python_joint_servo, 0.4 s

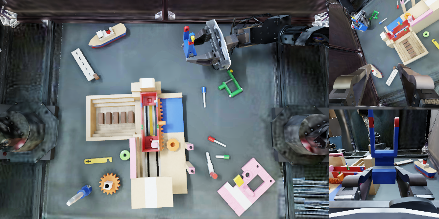R joints -58 26 29 103 80 40, 240 -74 153, -28 96 -3, 95 28 -12, 39. L joints 45 -42 9 -17 89 -110, 98 273 410, 16 -57 -81, -82 37 -43, 52. Camera 0 1 699, 12 0 -99, 1 -100 0
right.servo_j([-1.012, 0.447, 0.514, 1.800, 1.395, 0.703])
right.gripper.move(0.039)
left.servo_j([0.788, -0.730, 0.164, -0.296, 1.557, -1.927])
left.gripper.move(0.052)

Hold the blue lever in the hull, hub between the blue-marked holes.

right.servo_j([-1.019, 0.450, 0.512, 1.803, 1.396, 0.703])
right.gripper.move(0.000)
left.servo_j([0.774, -0.701, 0.169, -0.301, 1.559, -1.915])
left.gripper.move(0.051)
